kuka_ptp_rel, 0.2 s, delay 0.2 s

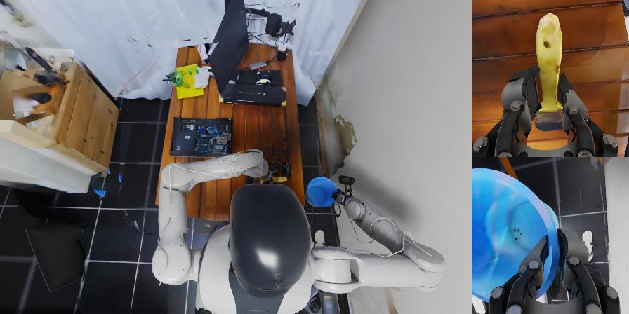R joints -77 3 36 -100 12 6 8, 329 -475 -19, 50 8 -86, -9 -98 -15, 10. L joints 2 -79 6 -85 14 -19 -52, 367 -115 118, -3 -44 -90, -100 6 0, 20. Camera 75 50 1242, 34 2 -94, 3 -100 -1

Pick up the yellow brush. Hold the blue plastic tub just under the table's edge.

R: PTP_REL {A1 3.89, A2 7.64, A3 1.42, A4 -5.28, A5 4.96, A6 -0.17, A7 3.78}
R: GRIP(0.0)
L: PTP_REL {A1 -0.61, A2 0.57, A3 3.29, A4 0.12, A5 -0.45, A6 0.24, A7 -5.23}
L: GRIP(0.0)
